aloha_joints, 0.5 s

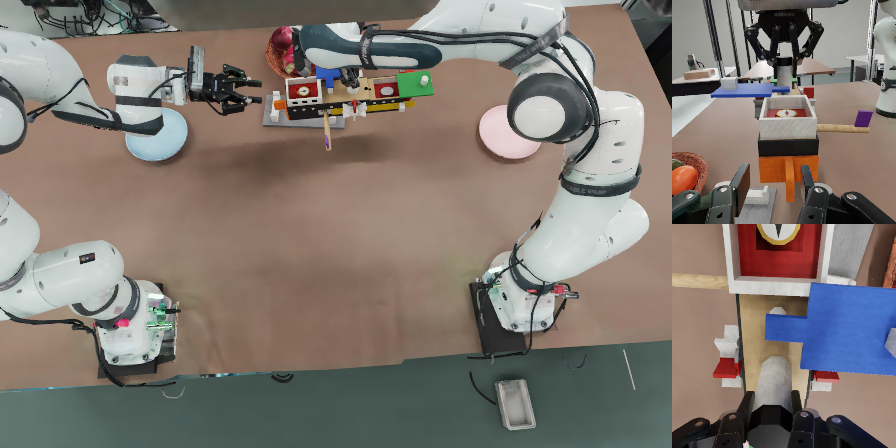R joints 21 32 36 -76 -33 86 -34, 491 -112 296, 6 -37 -93, 100 6 4, 31. L joints 14 20 -32 -125 -88 119 147, 504 145 246, 0 -97 -23, -100 2 -5, 43. Camera -203 -15 1121, 34 -2 -94, -8 -100 -1
[0.238, 0.356, -0.566, -2.176, -1.541, 2.083, 2.566, 0.50, 0.366, 0.563, 0.630, -1.326, -0.583, 1.499, -0.595, 0.36]

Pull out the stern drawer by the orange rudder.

[0.250, 0.324, -0.566, -2.268, -1.618, 2.095, 2.647, 0.49, 0.366, 0.563, 0.630, -1.326, -0.583, 1.499, -0.597, 0.00]
